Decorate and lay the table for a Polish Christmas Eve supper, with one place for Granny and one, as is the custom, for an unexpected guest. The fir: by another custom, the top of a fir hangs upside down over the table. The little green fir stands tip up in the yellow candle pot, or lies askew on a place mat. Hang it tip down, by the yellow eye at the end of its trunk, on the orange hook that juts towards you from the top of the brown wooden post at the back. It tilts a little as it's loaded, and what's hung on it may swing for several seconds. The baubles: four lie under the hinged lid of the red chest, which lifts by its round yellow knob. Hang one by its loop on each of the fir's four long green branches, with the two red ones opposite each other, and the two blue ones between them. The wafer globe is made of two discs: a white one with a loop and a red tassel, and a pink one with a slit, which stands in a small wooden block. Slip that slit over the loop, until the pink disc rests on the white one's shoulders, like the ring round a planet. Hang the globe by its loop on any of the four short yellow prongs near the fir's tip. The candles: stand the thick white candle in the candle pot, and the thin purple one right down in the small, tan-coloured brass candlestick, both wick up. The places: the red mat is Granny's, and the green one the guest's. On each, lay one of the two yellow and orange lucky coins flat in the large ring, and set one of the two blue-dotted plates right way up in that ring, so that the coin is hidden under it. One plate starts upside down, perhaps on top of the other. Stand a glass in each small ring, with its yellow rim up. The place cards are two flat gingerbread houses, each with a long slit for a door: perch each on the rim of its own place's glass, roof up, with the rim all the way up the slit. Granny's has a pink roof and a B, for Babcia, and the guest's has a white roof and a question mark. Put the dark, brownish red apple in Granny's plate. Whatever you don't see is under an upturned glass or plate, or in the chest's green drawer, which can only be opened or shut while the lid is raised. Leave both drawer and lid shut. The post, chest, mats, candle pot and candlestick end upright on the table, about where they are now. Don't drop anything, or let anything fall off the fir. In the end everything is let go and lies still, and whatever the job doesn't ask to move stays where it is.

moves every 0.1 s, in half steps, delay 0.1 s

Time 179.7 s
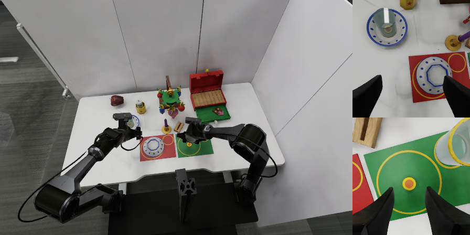C557 R518725365496595531599508489042 L448709360504591542600492506084

R621384519528472511500 L614614493463486510500
R606408505528474505500 L587590488473488511500
R588426498528478503500 L561566487483490511500
R550458496518486501500 L532534491492494508500
R522480499510492500500 L516516497
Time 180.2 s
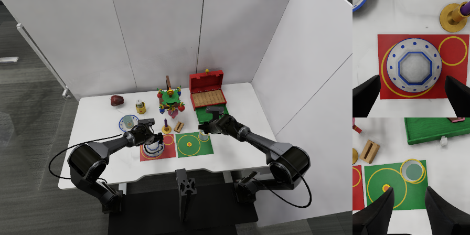C557 R538706367486588545599513506042 L465727359496597525599500514086

R506494500 L506504500
L504502500
L504502500
L504502500
hold
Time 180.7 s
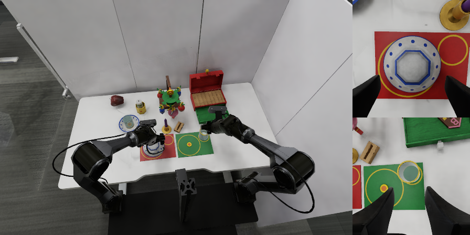C557 R539706367485587546599513508042 L465728359495597524599501515086

hold
hold
hold
hold
L498510504
L498520510
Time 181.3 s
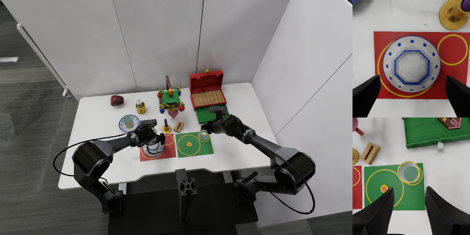C557 R539706367485587547599513508042 L466728359495597524599502514086

L497530512
L497536514
L497536512
L496536510
L494532508
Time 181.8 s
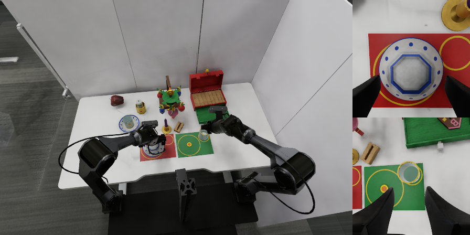C557 R539706367485587547599513508042 L466734361494597524599503514086

L494530506
L494524502
L494522500
L494514500
L494510500
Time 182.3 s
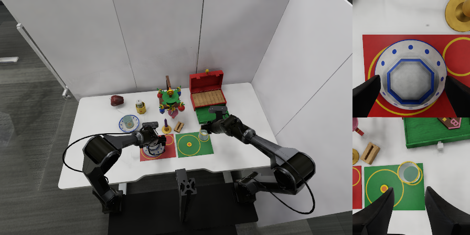C557 R539706367485587547599513508042 L466738362494597524599503514086

L494506498
L494506498
L494506498
L494506498
L494504498
L496502500
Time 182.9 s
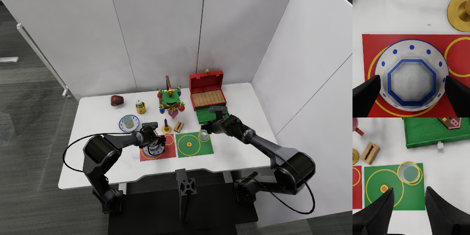C557 R539706367485587547599513508042 L465739361494597524599502514086

hold
hold
hold
hold
L500500500502500500460
L500500500502500500460
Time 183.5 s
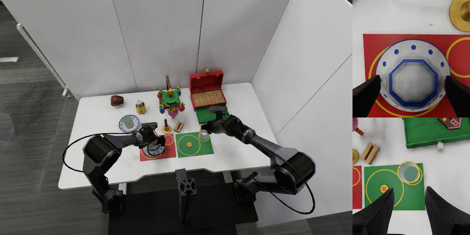C557 R539706367485587547599513508042 L465739361495597524599502514072

L502498500500498500460
L500498500500498500460
L500500500500500500460
L500500500500500500460
R474498501490496508500 L500480500
